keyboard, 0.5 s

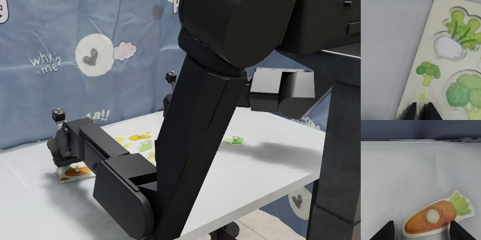R -30 482 1273, -43 72 55, 79 1 61, 47. L -303 492 954, -41 72 55, 80 0 60, 10. Camera 510, 0 37 93, 100 0 0

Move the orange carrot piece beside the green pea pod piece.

R> d1 f1 w1
